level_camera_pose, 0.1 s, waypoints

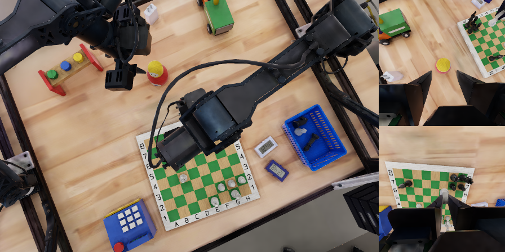R 38 596 49, -2 100 -2, 92 3 39, 9. L -117 571 225, 42 91 -3, -7 0 -100, 50. Camera 704, 0 99 11, 100 0 0
R510649262498600498592503539009 L471643306542591497493500400050

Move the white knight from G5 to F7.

R510653262500600500593500538000 L471643306542591497492500400049
